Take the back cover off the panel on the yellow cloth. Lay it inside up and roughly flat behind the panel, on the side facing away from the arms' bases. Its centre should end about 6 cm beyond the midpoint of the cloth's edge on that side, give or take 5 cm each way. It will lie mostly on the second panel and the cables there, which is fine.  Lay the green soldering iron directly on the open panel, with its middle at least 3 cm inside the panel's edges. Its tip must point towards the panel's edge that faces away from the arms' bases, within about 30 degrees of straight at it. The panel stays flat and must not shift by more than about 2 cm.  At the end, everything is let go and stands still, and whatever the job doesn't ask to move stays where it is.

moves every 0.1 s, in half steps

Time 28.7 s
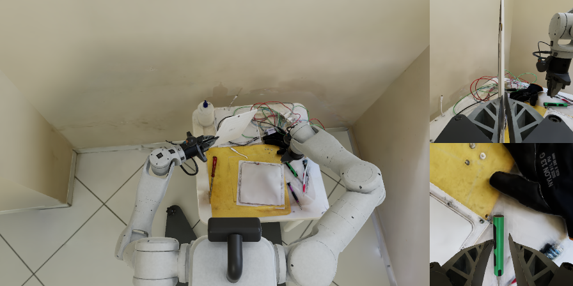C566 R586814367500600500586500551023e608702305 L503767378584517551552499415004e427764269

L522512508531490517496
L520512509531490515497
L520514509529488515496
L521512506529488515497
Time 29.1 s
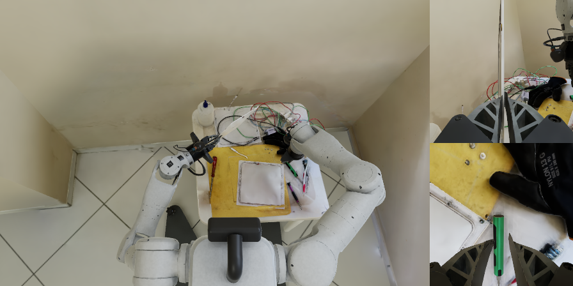C566 R586814367500600500586500551023e608702305 L507769381577514562558525422004e429766266

L521514506527490516497
L519514507523492516496
L518514509521492517496
L518516509521492519497
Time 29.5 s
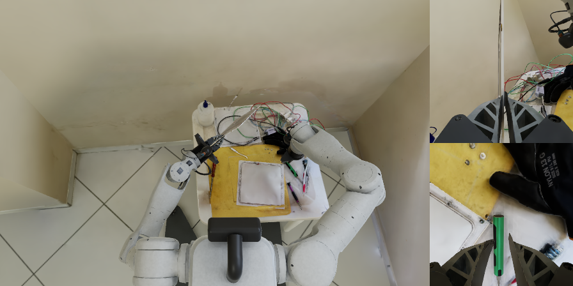C566 R586814367500600500586500551023e608702305 L510771383571512569558545432004e431767265

L518518509519492519497
L516516509519492517497
L516516509517494517497
L516518509514494520497
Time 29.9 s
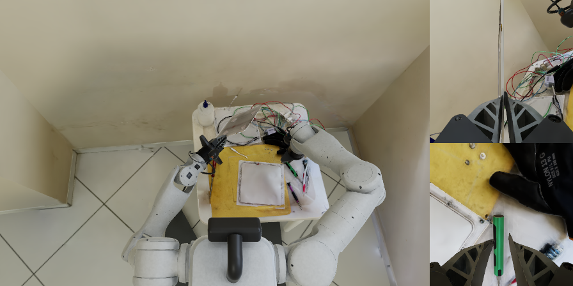C566 R586814367500600500586500551023e608702305 L513774384567512573555559441004e432767265

L516518509512492520497
L516518509512492520497
L515520507509494519497
L514518510507494519497
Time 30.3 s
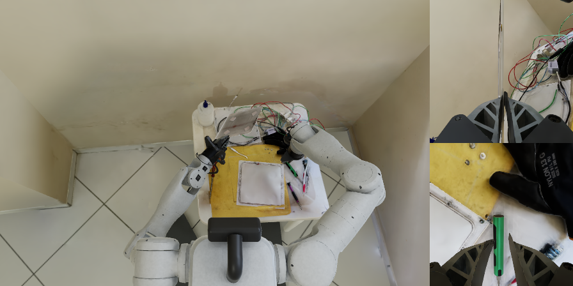C566 R586814367500600500586500551023e608702305 L516779386560517578547572449004e434768267

L512520510506494521497
L514518508506496521497
L514518508506496521497
L514518510506494521497
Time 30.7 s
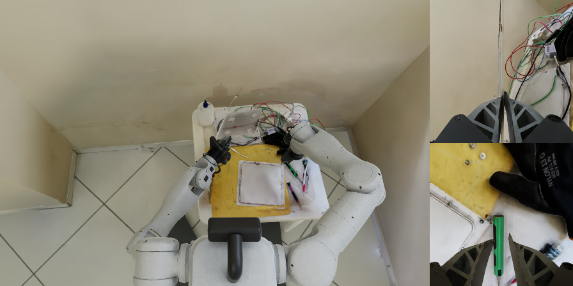C566 R586814367500600500586500551023e608702305 L518784388554524581537580452004e436768270

L514518510506494521497
L514518510503494520497
L514520510503494520497
L515520507506496521497
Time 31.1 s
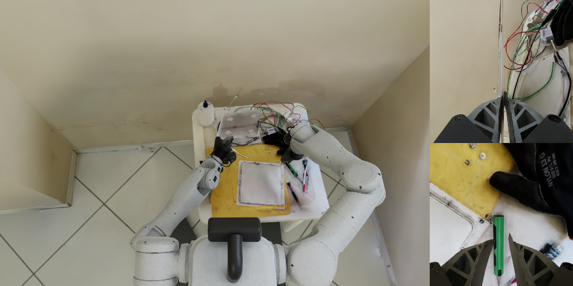C566 R586814367500600500586500551023e608702305 L520789390546529584526586456004e439768273

L515520507506496521497
L514520508504496522497
L515518507504496522497
L514518510506494521497
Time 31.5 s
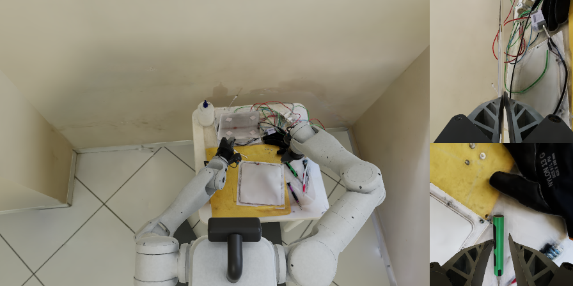C566 R586814367500600500586500551023e608702305 L522793391539533586515590458004e442768276

L516518509506494521497
L515520507504496522497
L516518509504496522497
L514518510506496521497
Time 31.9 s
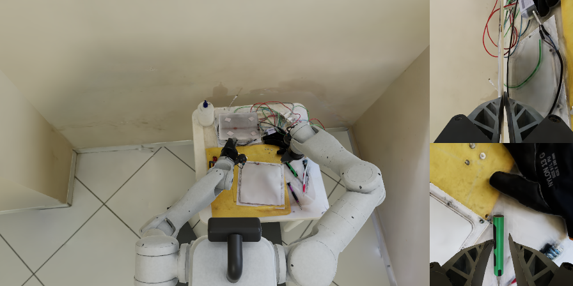C566 R586814367500600500586500551023e608702305 L524798393529536589501592462004e446768281

L513520504500498512514
L506528497492500503507
L499528496492500501500
L499526496492500501500
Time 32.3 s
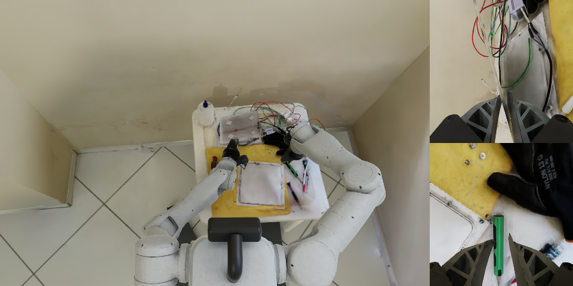C566 R586814367500600500586500551023e608702305 L525802392527540587498591459011e448767282

L501526494490500502505
L501526494488500500505
L501524494486500500500
L499522496488500500500
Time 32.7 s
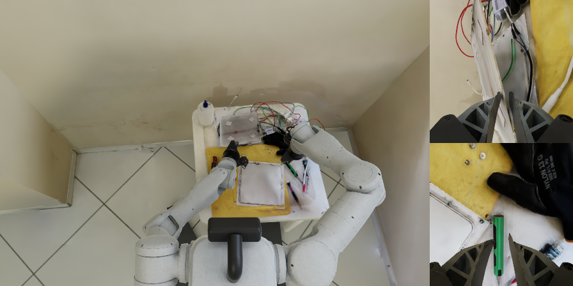C566 R586814367500600500586500551023e608702305 L525809390527549583498586449015e449767283

L498512500494498501500
L498514498492498501500
L501514496490500502500
L499514496492500501500
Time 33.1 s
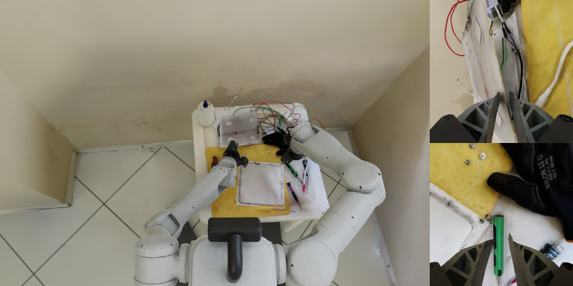C566 R586814367500600500586500551023e608702305 L525812390526554580498583444016e450767284

L500508498
L499510496494500501500
L499512496492500499500
L500512498494500501500
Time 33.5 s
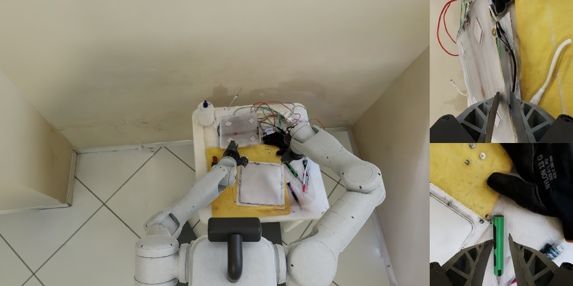C566 R586814367500600500586500551023e608702305 L525813389526558577498580441017e450767284

L500512498494500501500
L500510498
L499508496496500501504
L499510494494500501500
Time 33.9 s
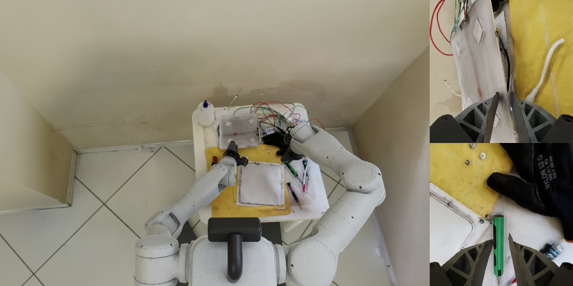C566 R586814367500600500586500551023e608702305 L525815388526561575497578438019e450766285

L499510496494500501500
L500508498494500501500
L499508496
L499506496496500501500
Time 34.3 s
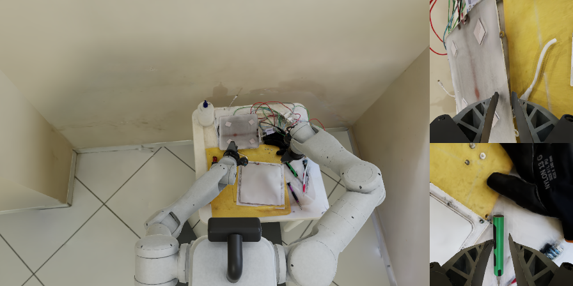C566 R586814367500600500586500551023e608702305 L525817387526564573497576435020e450766286

L499508496494500499500
L499508496492500501500
L498508498494500501500
L500504498496500501500
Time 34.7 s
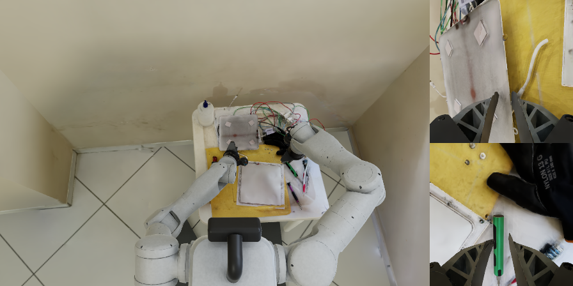C566 R586814367500600500586500551023e608702305 L525818386526567570497573431020e450766286

L500504498
hold
hold
hold
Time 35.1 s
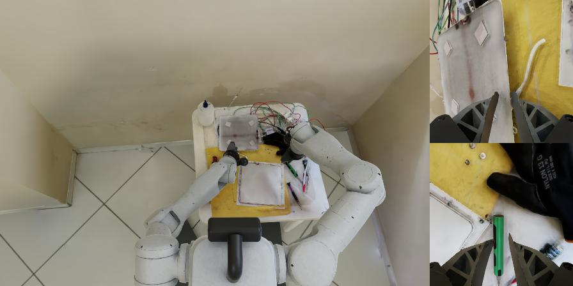C566 R586814367500600500586500551023e608702305 L525819386526568569497572430020e450766286

L495486485
L490474467
L465460461
L439452464
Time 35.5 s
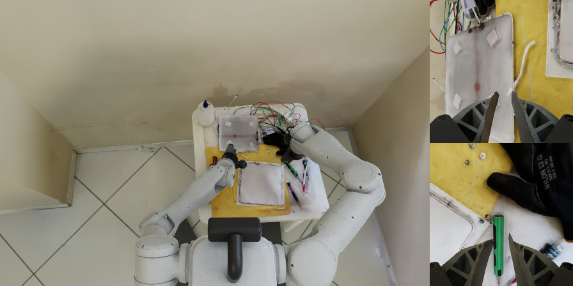C566 R586814367500600500586500551023e608702305 L521813380526568569497572430020e443765284

L416442472
L410438475
L407438475
L407438475
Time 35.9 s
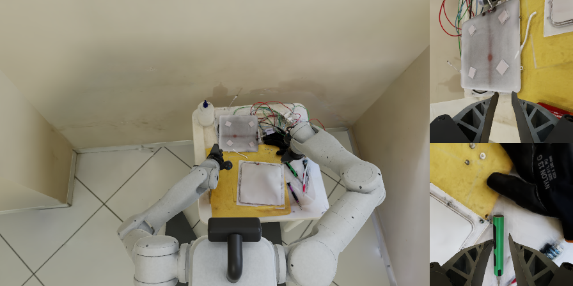C566 R586814367500600500586500551023e608702305 L507801376527568569497572430020e428762280

L406438473e426470458
L406438473e429466455
L408440473
L406440473
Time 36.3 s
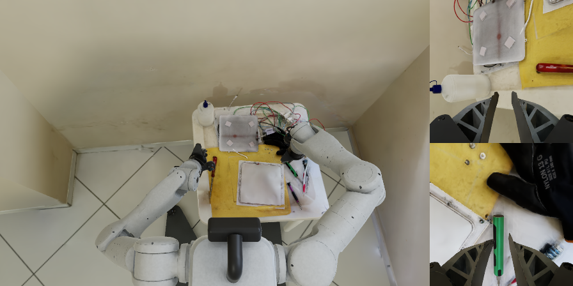C566 R586814367500600500586500551023e608702305 L489789371527568569497572430020e414754272

L406438473
L408440473
L442466483
L477490494
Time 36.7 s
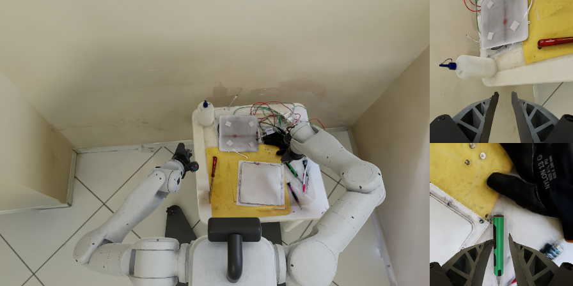C566 R586814367500600500586500551023e608702305 L473778366526568569497572431020e402744264

L499502496
hold
hold
R503514491
R505526483
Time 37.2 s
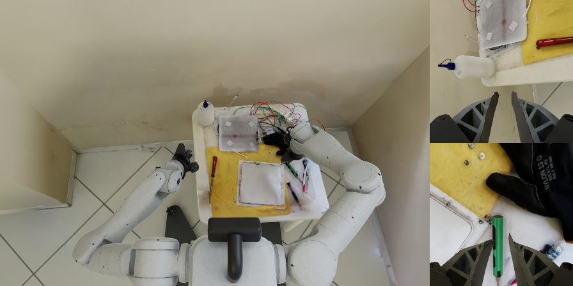C566 R586815367500600501586499551023e607702306 L473778366526568569497572430020e402744264

R505528479
R504524485e488492510
R501522492e483488517
R506516497
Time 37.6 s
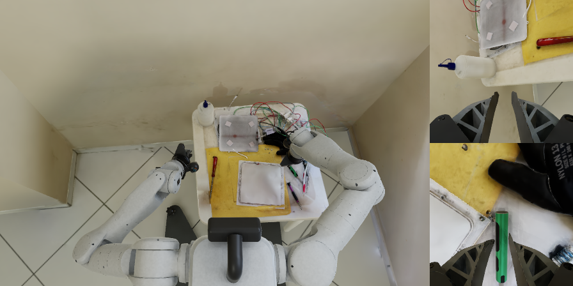C566 R586819364500600500586500551023e606702307 L473778366526568569497572431020e402744263

R504510499
R502510500
R500512498e486494513
R499514496e484492513
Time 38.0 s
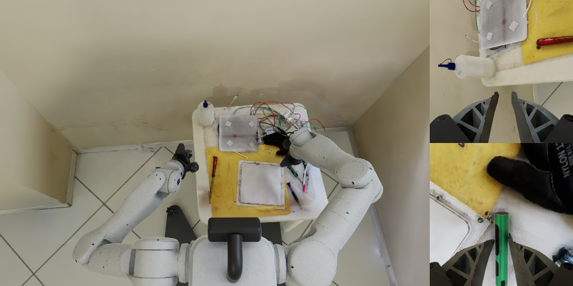C566 R586821364499600500586500551023e605702308 L473778366526568569497572431020e402744263

R504510499
R504510499
R500508500
R500506498498500500478
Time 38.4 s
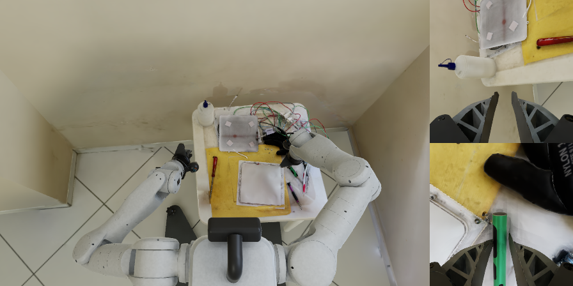C566 R587823364500600500586500551019e603701309 L473778366526568569497572431020e402744263

R500504498500500500478e493496505
R502504498500500500486
R502502498500500500486
R501502496500500500486
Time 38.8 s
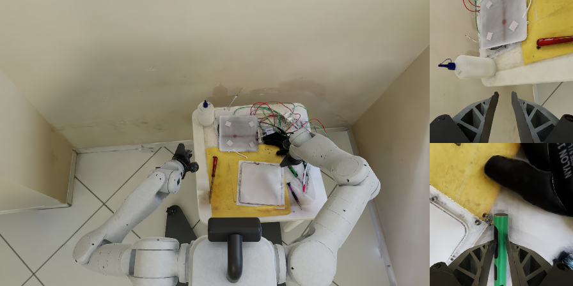C566 R587823364500600500586500551016e603701310 L473778366526568569497572431020e402744263

R501502496
R501502496
R502502498
R502502498
R501502496
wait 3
R497498507
R490494514
